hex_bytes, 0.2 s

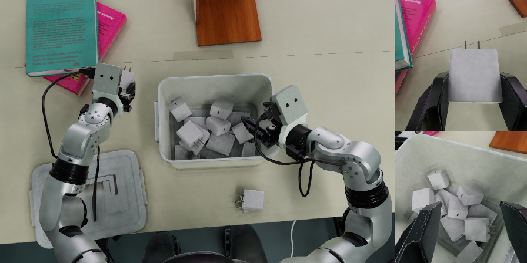R 116 741 252, -57 54 62, 80 21 56, 56. L -166 824 351, 20 59 78, 97 -2 -23, 40. Camera 918, 0 96 28, 100 0 0

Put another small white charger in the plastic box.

8058377D27D981F80651787C87F79678D81D826AB4
